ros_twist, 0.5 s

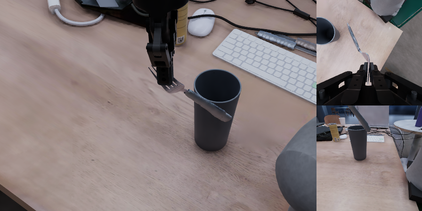R 275 68 307, -19 10 -98, -64 74 20, 5. Camera -107 412 802, 51 -44 -74, -66 -76 0

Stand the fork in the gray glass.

twist: {linear: {x: -0.020, y: -0.109, z: 0.077}, angular: {x: 0.41, y: -0.42, z: 0.12}}
gripper: {position: 0.000}
